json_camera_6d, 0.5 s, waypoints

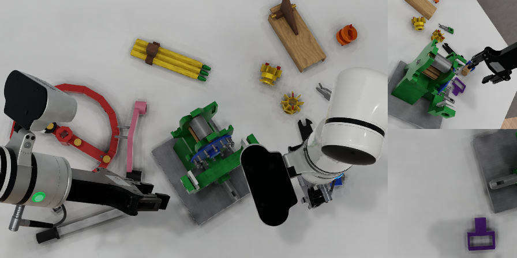R 160 77 867, 1 26 96, -32 -91 25, 47. L -55 83 734, 71 18 68, 62 31 -72, 28. Camera 935, 0 -27 -96
{"right": {"position": [0.160, 0.077, 0.867], "rotation": [-0.948, 0.311, -0.071, -0.319, -0.913, 0.254], "gripper": 0.047}, "left": {"position": [-0.055, 0.083, 0.734], "rotation": [0.347, -0.932, -0.108, 0.617, 0.314, -0.721], "gripper": 0.028}}

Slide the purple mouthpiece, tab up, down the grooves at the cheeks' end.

{"right": {"position": [0.147, 0.098, 0.927], "rotation": [-0.947, 0.312, -0.072, -0.320, -0.912, 0.259], "gripper": 0.048}, "left": {"position": [-0.055, 0.083, 0.734], "rotation": [0.348, -0.931, -0.109, 0.617, 0.314, -0.722], "gripper": 0.027}}
